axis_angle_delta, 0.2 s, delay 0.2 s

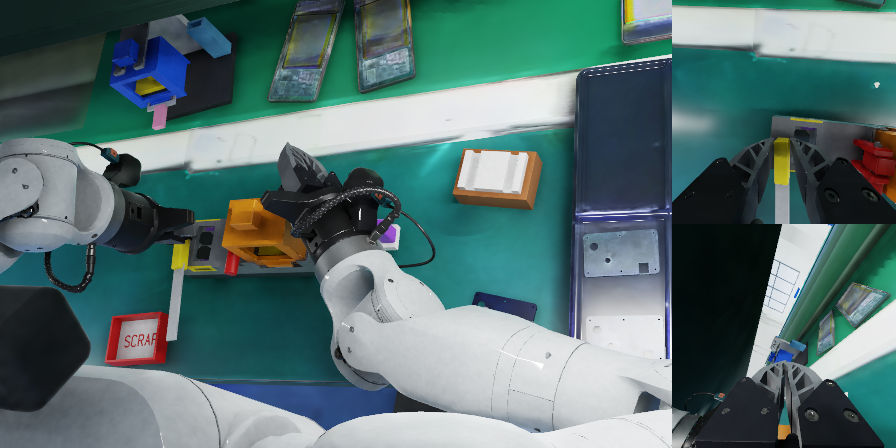R 372 138 132, 80 60 -1, 23 -32 -92, 0. L 297 328 59, 18 7 -98, 14 -99 -5, 18. Camera 19 -339 817, 32 48 -82, 17 -88 -45

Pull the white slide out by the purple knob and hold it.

right position: -0.3 -1.0 -2.1; rotation: -0.91 -0.39 -0.14 9.0
left position: -0.5 0.3 -0.5; rotation: 0.42 0.83 0.37 1.1; gripper: 0.0
